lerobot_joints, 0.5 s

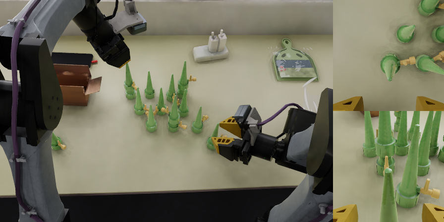R joints -21 94 21 15 -74 -57, 271 -142 70, 48 85 -24, 87 -49 0, 41. L joints -7 116 108 -69 18 50, 430 106 169, 19 -34 -92, -86 -51 1, 34. Camera -118 3 705, 58 -2 -81, 0 -100 2
{"right_j1.pos": -20.9, "right_j2.pos": 94.0, "right_j3.pos": 20.6, "right_j4.pos": 15.3, "right_j5.pos": -73.7, "right_j6.pos": -57.1, "right_grip.pos": 45, "left_j1.pos": -7.2, "left_j2.pos": 115.6, "left_j3.pos": 108.3, "left_j4.pos": -68.9, "left_j5.pos": 18.1, "left_j6.pos": 50.0, "left_grip.pos": 36}

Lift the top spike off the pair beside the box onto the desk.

{"right_j1.pos": -20.9, "right_j2.pos": 93.8, "right_j3.pos": 19.8, "right_j4.pos": 16.3, "right_j5.pos": -73.4, "right_j6.pos": -56.5, "right_grip.pos": 45, "left_j1.pos": -8.1, "left_j2.pos": 115.9, "left_j3.pos": 102.7, "left_j4.pos": -61.2, "left_j5.pos": 17.7, "left_j6.pos": 49.0, "left_grip.pos": 36}
